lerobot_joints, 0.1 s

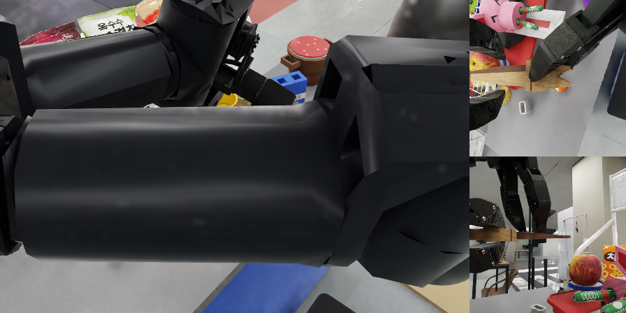R joints 24 -19 20 -119 -94 30 10, 318 72 215, 58 81 7, 3 7 -100, 18. L joints -101 42 -109 -135 -23 24 -83, 375 87 230, 31 9 -95, -25 97 1, 50. Camera -13 426 726, 44 -55 -71, -78 -62 0
{"right_j1.pos": 23.8, "right_j2.pos": -18.5, "right_j3.pos": 20.4, "right_j4.pos": -118.6, "right_j5.pos": -94.5, "right_j6.pos": 29.9, "right_j7.pos": 10.1, "right_grip.pos": 19, "left_j1.pos": -101.0, "left_j2.pos": 41.7, "left_j3.pos": -109.4, "left_j4.pos": -135.5, "left_j5.pos": -23.5, "left_j6.pos": 23.8, "left_j7.pos": -83.3, "left_grip.pos": 53}

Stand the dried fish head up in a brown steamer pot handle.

{"right_j1.pos": 23.8, "right_j2.pos": -18.5, "right_j3.pos": 20.4, "right_j4.pos": -118.6, "right_j5.pos": -94.5, "right_j6.pos": 29.9, "right_j7.pos": 10.1, "right_grip.pos": 0, "left_j1.pos": -101.7, "left_j2.pos": 41.8, "left_j3.pos": -108.2, "left_j4.pos": -136.5, "left_j5.pos": -22.3, "left_j6.pos": 24.2, "left_j7.pos": -84.5, "left_grip.pos": 54}
